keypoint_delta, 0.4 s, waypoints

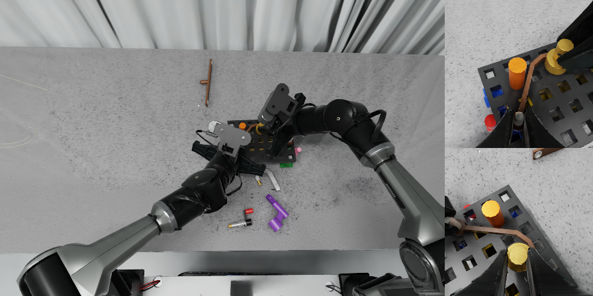R 107 638 313, -56 77 30, 47 -1 88, 14. L 35 651 268, 29 63 72, 93 -2 -36, 8. Camera 740, 0 93 37, 100 0 0

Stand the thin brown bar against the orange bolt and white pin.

R501522501513507500499509475 L500500500493500503508500497
